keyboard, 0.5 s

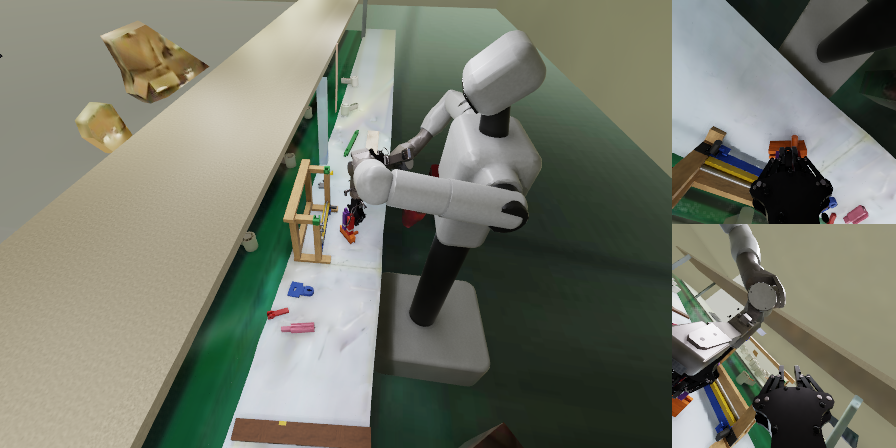R 95 655 996, -76 -40 -52, -13 -68 72, 19. L 77 840 844, -1 100 -1, 52 0 -85, 13. Camera 906, 0 71 70, 100 0 0

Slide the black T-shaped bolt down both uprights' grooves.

L> f7 s1 x13
